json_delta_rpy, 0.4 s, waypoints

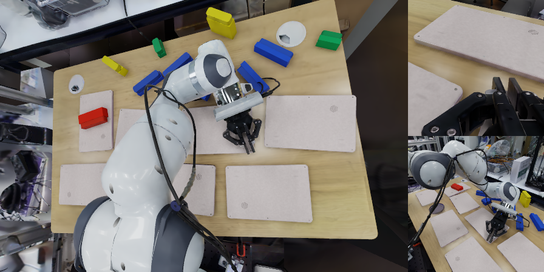R 486 -156 25, -83 -34 -44, -41 91 7, 13. Camera 459 -199 700, 9 28 -95, 7 -96 -28

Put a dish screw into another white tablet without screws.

{"arm": {"position": {"x": 2.9, "y": -1.3, "z": 5.1}, "grip": 0.42}}
